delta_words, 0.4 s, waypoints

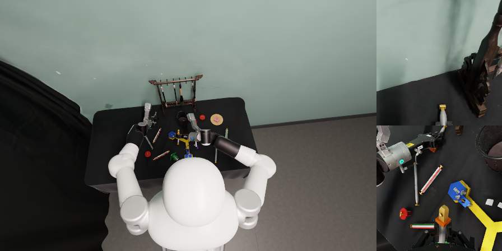R -90 1126 469, -67 68 32, 75 59 32, 12. L -297 1248 691, 14 64 75, 98 0 -18, 12. Camera 1267, -2 90 44, 100 2 0

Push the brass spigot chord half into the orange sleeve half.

R right 9 up 24 near 39 tipnear 1 tipleft 18 close 12 L right 19 up 133 near 37 tipnear 3 cw 3 tipright 14 close 12
